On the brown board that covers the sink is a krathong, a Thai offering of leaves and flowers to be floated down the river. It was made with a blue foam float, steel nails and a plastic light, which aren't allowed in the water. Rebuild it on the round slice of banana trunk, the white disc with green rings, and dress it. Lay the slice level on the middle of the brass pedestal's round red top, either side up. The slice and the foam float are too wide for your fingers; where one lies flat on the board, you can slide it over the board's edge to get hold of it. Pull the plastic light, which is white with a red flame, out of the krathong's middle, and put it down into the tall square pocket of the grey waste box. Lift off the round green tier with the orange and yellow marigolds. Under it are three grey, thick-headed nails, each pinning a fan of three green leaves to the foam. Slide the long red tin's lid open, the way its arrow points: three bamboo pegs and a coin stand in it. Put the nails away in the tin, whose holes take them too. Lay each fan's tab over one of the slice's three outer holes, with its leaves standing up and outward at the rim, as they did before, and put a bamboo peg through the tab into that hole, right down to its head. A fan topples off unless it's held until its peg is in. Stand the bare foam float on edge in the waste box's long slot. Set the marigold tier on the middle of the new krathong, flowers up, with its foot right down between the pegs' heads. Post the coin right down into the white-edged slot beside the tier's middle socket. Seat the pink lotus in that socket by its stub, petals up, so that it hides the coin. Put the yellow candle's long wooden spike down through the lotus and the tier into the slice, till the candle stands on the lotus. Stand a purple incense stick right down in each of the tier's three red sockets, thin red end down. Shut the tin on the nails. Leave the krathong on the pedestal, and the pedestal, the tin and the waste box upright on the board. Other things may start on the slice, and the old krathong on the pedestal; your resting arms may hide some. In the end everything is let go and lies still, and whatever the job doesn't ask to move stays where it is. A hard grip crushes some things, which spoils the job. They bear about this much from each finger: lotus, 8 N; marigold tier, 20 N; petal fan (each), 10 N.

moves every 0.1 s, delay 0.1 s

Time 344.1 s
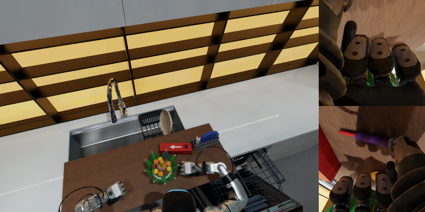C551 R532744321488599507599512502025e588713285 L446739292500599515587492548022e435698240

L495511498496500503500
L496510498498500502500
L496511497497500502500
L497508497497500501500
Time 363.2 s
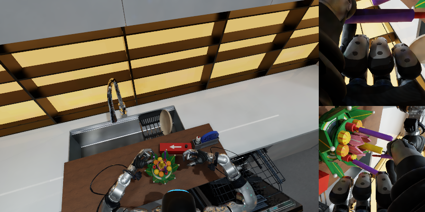C551 R528696319421516441560498420018e593703281 L491695323598518500501491600010e438722273

L500503495479507496493
L501503496481507496493
L501507497486505497493
L501509499491503498493
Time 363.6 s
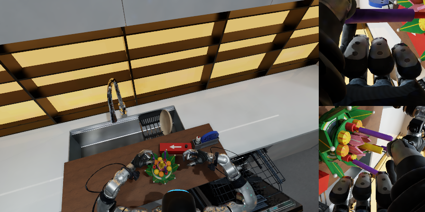C551 R528696319421516441560498420018e593703281 L491695321599513488510514598010e436715274

L500509499495501499493
L500507500497501500493
L500507501
L500506501
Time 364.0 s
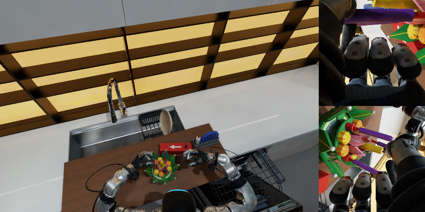C551 R528696319421516441560498420018e593703281 L491698320598510485513521597010e436716273

L500505502
L501502501
hold
hold
